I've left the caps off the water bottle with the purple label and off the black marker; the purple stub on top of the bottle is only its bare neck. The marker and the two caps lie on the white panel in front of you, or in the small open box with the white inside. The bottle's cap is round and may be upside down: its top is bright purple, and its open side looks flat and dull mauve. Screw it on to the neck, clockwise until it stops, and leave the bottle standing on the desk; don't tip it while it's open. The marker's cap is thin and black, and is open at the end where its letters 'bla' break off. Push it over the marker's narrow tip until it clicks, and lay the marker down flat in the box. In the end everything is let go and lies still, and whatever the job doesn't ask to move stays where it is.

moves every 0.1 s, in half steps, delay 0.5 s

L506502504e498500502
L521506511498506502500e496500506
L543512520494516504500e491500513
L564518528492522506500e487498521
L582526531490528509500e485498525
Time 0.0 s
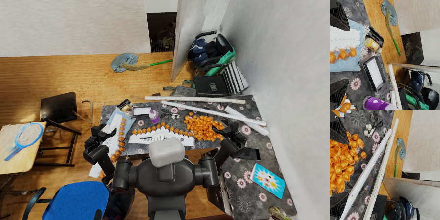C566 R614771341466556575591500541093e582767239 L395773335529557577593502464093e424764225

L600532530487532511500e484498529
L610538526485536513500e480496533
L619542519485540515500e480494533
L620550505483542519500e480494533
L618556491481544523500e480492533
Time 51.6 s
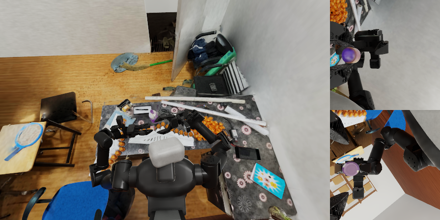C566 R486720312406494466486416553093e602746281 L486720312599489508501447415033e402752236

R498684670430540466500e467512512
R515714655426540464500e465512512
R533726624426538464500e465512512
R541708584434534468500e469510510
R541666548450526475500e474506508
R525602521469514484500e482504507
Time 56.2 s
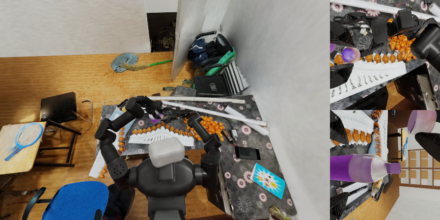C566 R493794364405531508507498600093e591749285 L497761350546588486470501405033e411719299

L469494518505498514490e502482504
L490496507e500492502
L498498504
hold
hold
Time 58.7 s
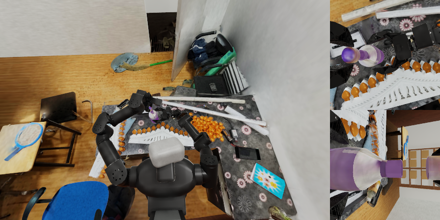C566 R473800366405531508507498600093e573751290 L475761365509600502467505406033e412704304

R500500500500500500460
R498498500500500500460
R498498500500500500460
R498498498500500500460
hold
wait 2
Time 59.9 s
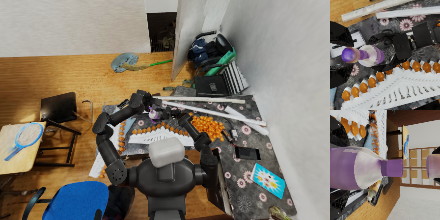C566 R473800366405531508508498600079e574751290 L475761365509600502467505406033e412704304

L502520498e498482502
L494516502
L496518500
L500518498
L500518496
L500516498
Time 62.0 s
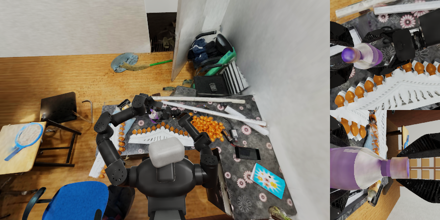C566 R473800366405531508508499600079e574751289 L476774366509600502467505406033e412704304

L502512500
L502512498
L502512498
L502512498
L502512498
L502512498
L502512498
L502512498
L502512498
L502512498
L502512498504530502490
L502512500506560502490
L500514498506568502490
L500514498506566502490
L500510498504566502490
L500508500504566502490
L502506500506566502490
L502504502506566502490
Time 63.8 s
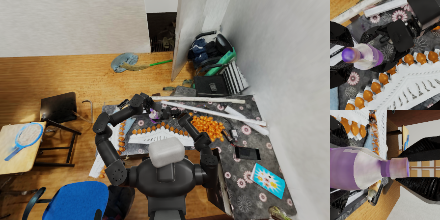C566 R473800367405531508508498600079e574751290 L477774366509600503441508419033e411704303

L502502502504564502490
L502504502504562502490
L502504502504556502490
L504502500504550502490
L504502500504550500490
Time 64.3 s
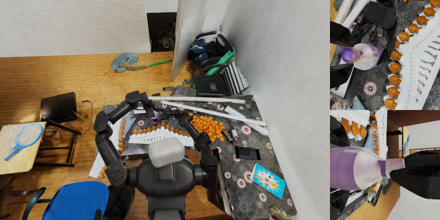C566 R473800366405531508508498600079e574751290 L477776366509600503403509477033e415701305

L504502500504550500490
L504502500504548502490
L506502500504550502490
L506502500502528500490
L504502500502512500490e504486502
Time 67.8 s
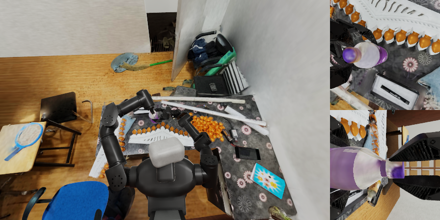C566 R473800366405531508508498600079e574751290 L478776366509600503459501591032e428684311

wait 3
R502500502500500500514 L500500500500498500540
R504498502500500500514 L500500500500498500540
R504498502500500500512 L500498502502500500540
R506504502500502498507 L502494504502500500538
R518500501 L502482502502500500525e502476498
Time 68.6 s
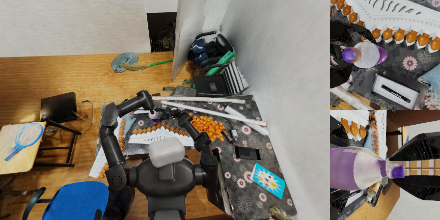C566 R473800366405531508508498600079e574751290 L478776366509600502459502591032e427684311

R526494498 L500470504502500500515e502466496
R530492500e538490502 L495462512504500500506
R524494499e530490502 L498470506
R526498496 L498472504
R524492497 L498468504
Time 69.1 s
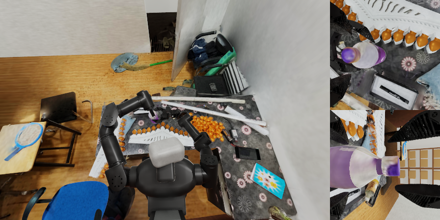C566 R473797366405530508507498600092e575751289 L478776364509600501459503591087e427683310

R530492498 L498464504e506464494
R530490498 L498464506e506462492
R528492498 L495464510
R528490498 L498466506
R528492498 L498466504
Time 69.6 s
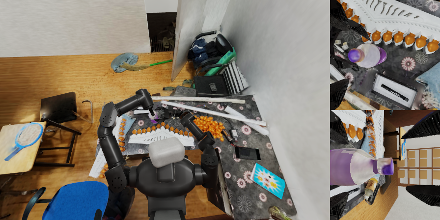C566 R477793366405530508508498600092e581750289 L477769365509600502459502591092e427678309

R520500499 L498476504
R512508499 L500488506e506484496
R508510498 L500494504e506488498
R508510500 L498494508
R508512500 L500494506
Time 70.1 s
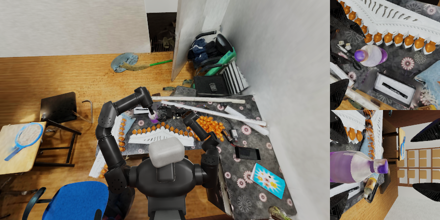C566 R484788365405530508508498600092e587749288 L476761365509600502458502591092e428671308

R506512502 L500494506
R506512502 L502494506
R506510500 L502494506
R506508500 L502494506
R506510500 L502494506
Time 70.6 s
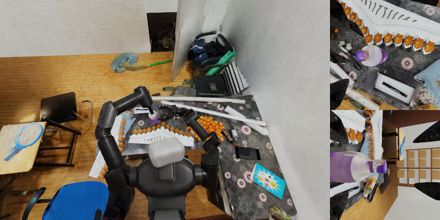C566 R484787365405530508508498600092e589749287 L476760365509600502459502591092e428669307

R506510500 L502494506
R506510500 L502496504
R506510500 L502496504
R508512502
R508512502
R506510502
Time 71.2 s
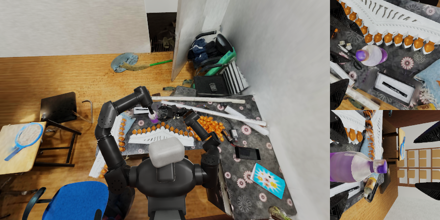C566 R484787365405530508508498600092e589749287 L476760365509600502458502591092e428669307

R504508500
R504508500
R504508500
R504508500
R504508500
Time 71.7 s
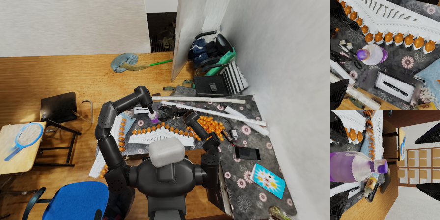C566 R484788365405530508508498600092e589749287 L476760366509600503458502591092e428669307

R504508500
R504506500
R504504500
hold
hold
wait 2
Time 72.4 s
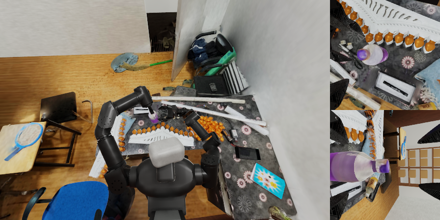C566 R485788365405531508508498600092e589749287 L476760366509600503459502591092e428669307

done
